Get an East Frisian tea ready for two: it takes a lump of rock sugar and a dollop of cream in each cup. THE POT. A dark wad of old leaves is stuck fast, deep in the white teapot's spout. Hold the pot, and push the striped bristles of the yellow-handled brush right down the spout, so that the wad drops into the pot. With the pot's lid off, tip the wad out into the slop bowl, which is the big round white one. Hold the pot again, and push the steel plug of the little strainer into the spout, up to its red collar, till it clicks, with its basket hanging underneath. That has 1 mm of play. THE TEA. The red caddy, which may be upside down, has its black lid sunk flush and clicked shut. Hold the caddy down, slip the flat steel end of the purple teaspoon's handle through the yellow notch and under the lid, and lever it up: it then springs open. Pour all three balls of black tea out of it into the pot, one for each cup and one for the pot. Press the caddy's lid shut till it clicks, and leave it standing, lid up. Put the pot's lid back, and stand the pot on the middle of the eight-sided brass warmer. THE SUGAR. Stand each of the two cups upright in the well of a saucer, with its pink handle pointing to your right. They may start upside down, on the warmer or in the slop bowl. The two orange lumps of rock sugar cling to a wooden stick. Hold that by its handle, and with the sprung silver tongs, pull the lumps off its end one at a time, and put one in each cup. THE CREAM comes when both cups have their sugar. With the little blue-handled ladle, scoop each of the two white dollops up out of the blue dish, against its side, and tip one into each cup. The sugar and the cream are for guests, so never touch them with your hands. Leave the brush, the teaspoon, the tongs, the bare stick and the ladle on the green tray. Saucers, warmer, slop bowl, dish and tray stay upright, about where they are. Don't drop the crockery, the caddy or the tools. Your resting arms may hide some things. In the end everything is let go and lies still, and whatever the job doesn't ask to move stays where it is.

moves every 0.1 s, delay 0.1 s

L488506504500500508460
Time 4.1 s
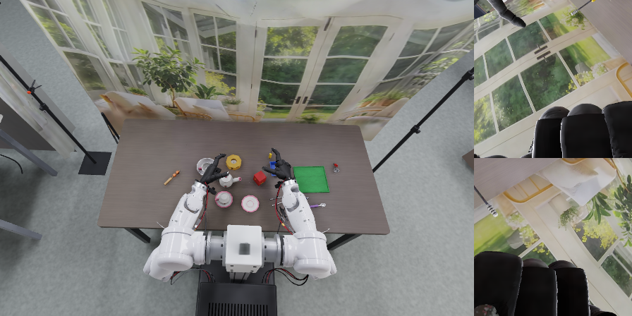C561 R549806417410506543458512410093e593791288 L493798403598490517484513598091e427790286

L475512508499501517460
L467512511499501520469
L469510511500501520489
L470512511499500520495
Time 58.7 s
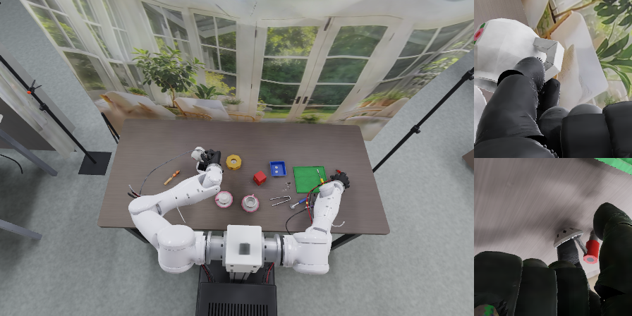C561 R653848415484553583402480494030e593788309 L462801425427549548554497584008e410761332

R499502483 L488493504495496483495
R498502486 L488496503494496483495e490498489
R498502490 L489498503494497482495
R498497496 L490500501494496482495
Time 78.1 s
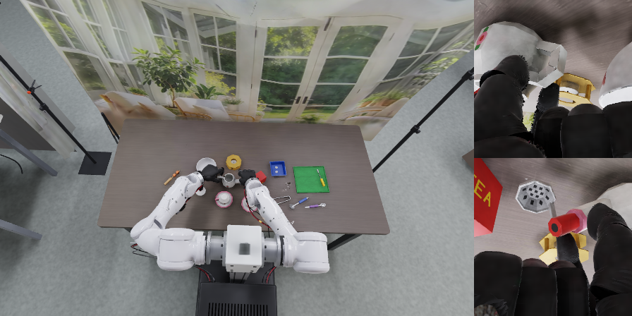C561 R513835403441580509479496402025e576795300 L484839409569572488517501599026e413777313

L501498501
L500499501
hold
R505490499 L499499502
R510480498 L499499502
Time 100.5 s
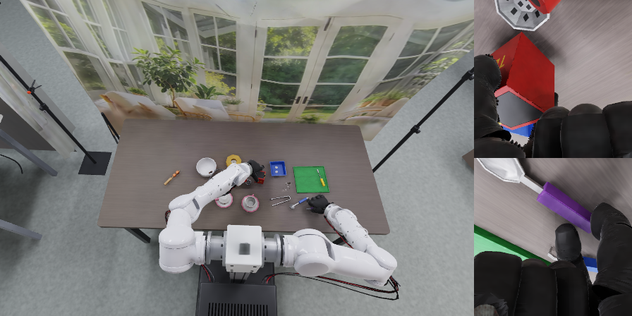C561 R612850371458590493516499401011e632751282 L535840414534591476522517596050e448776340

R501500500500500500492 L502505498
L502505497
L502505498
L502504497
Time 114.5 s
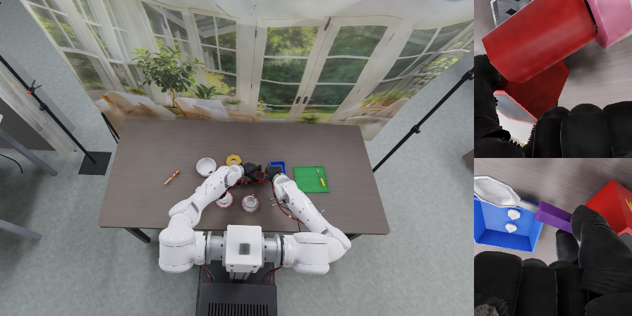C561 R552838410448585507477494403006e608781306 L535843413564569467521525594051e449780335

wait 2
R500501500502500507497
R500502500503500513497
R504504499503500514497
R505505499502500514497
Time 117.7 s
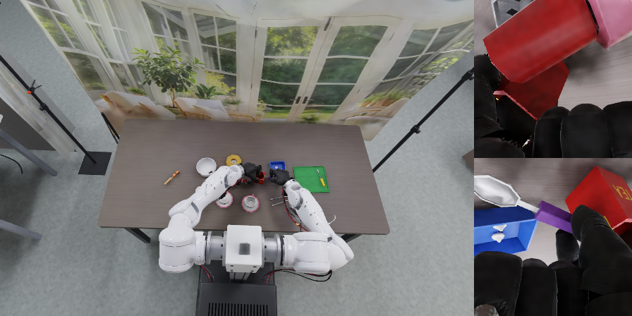C561 R555838409417555512482494402006e609781298 L536843413564569467521525594051e449780335

R527498508500499496497
R527500511500499495497 L500487500
R530502514499498493497 L499474500
R538503517499498491497 L500466500
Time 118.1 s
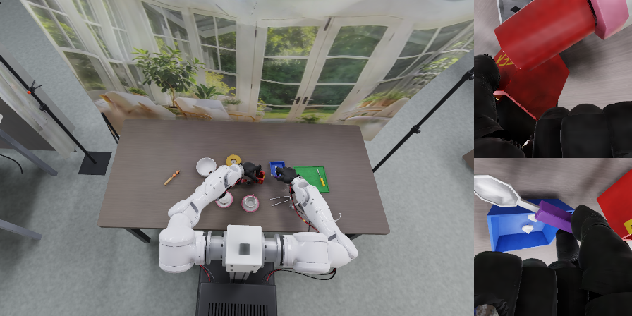C561 R567838413422561509484494401006e612778301 L535839413564570467520526594051e446780335

R537502517500498492497 L492472501505501502490
R537503517499498492497 L484477503509502504490
R537503517499498492497 L480481502509502505490
R537502518499498492497 L480484500510503505490
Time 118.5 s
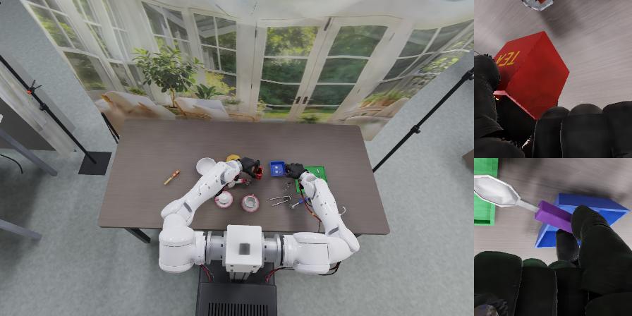C561 R579839418427568505488494401006e614775307 L530830415561575472520519596051e440779334

R537503517499498492497 L479487500511503506490
R536502517499499492497 L478489501511503506490
R535502517500499493497 L480490501511503506490
R535503517500498493497 L479490500512503506490
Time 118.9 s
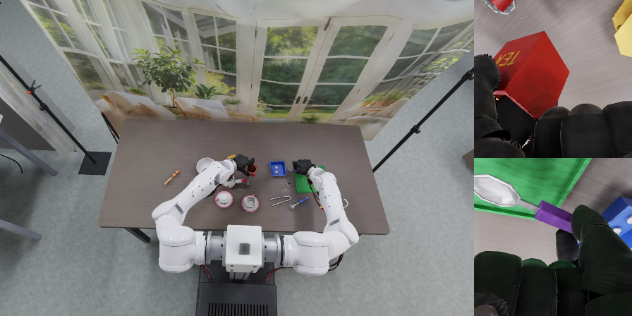C561 R593841424435576501491494401006e613772315 L521824416553583483523505597051e431777332

R534503516499498493497 L481491499511503506490
R524507512499499495497 L477495500513503508490
R515512509 L474496501516503509490
R506514504 L473500498516503509490
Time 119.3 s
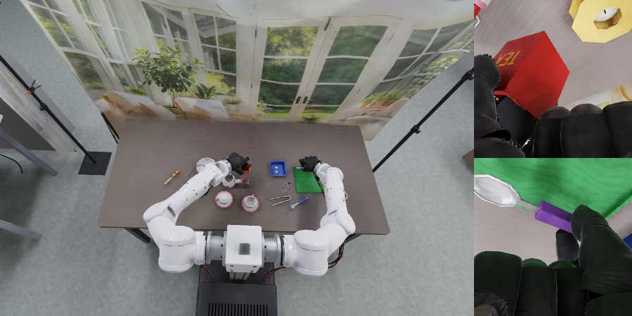C561 R604844429441581499493493400006e610769324 L511820418544590499526489596051e423775329

R503510502 L476500496516504509490
R501505501 L479501495516504509490
R501503500 L480500495516504509490
R501502501 L482500494516504509490
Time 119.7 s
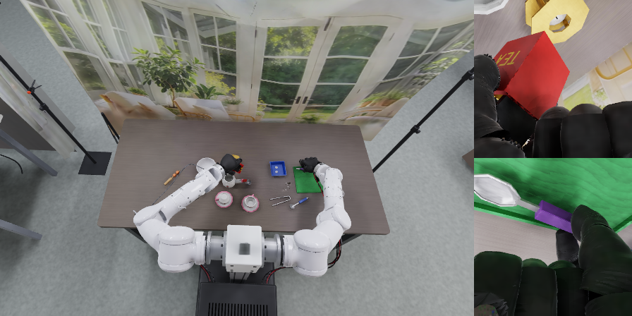C561 R605847429441581498493493401006e607769327 L501819418532593520533469589051e414772324

R501502501 L484500494514503508490
L491502494509502505490
R501500500500500499518 L493501495509502505490
R502500500500500499518 L493500495510502506490
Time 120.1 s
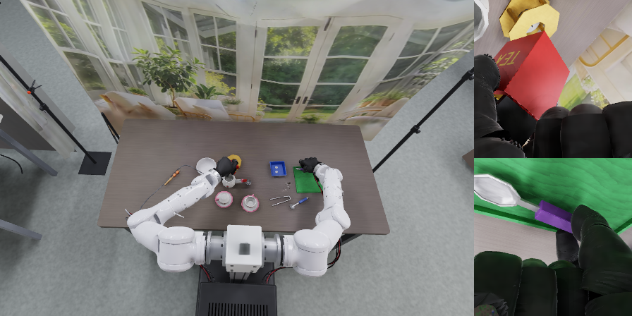C561 R605848429441581498493493401007e606769328 L495819417524590537540457581051e410770320

R502500500501500499511 L492501494509502506490
R503500500 L497502495505502503490
R503500500 L499502495508502505490
R503500500 L498501495514503508490
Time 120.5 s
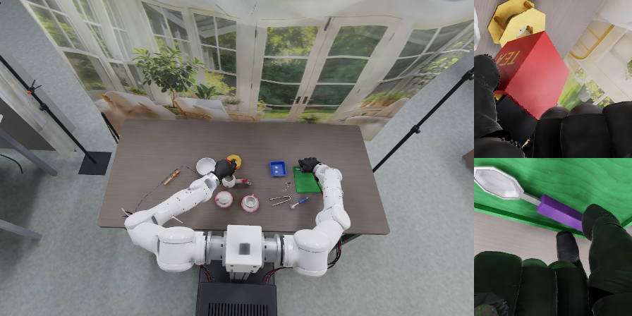C561 R604848429441581499493493400019e607769328 L492818416518586548546450573051e408769318

R503500500 L501503491515503509490
R503500500 L503504491515503509490
R503500500 L504504493509502505490
R503500500 L503505496
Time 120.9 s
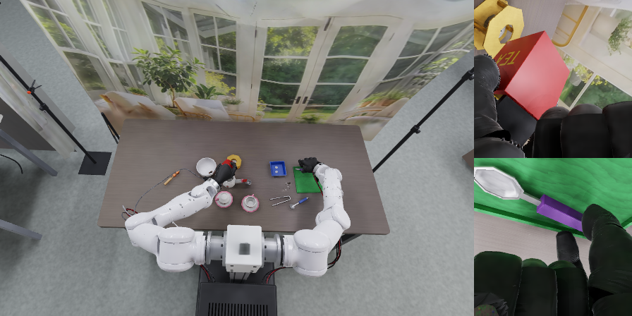C561 R604848429441581499493493400019e607769328 L493818414511576565555441560051e408770317

R502500500 L501502498
hold
hold
hold
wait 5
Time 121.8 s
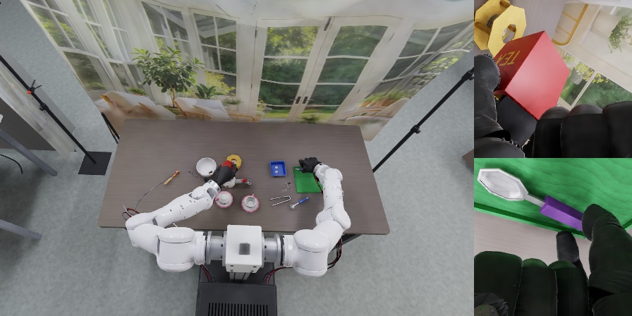C561 R605848429442581499493494400019e607769328 L493819413511575565555441559051e408771317

L502502499505501503490
L504504498511502506490
L503507497507502504490
L501505498
hold
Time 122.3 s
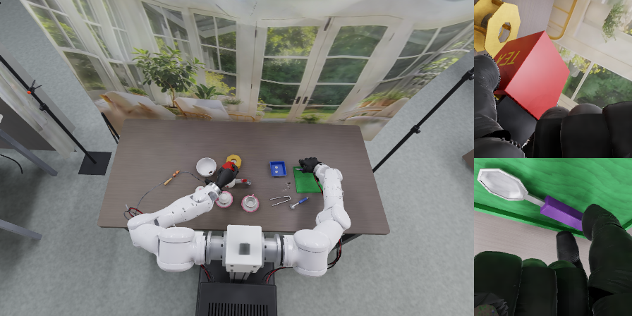C561 R605848429442581499493494400019e607769328 L494820412509569572560438551051e409772317

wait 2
L493501508502500502490
L488501513504500503490
L488501512504500502490
L495500505506501503490
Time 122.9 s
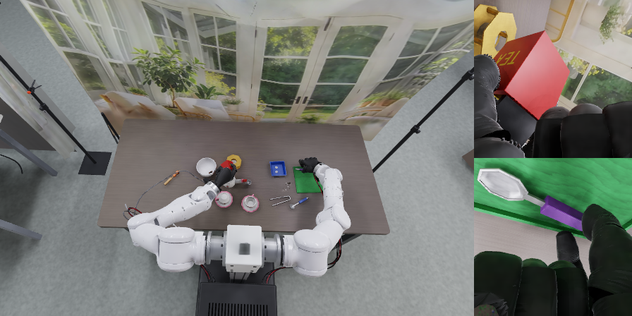C561 R605848429442581499493494400019e607769328 L491821415508567574561438549051e409772317

L500499500509501505490
L503501497510501505490
L503502497509502505490
L502504496509502506490
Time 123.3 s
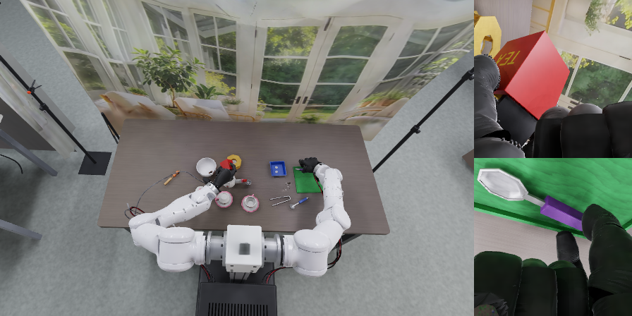C561 R605848429442581499493494400019e607769328 L491819415505556583566436539051e410773318

L501502497510501506490
L502503496509501505490
L502503496509502505490
L502503496509502505490
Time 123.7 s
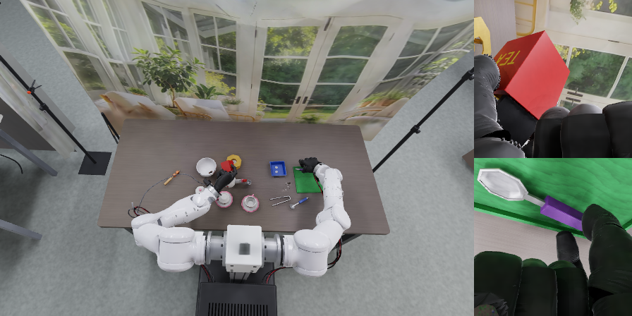C561 R605848429442581499493494400019e607769328 L492819414504544590572437528051e412774318

L501502497509501506490
L502502496510501506490
L502502496510502505490
L501503496509502505490
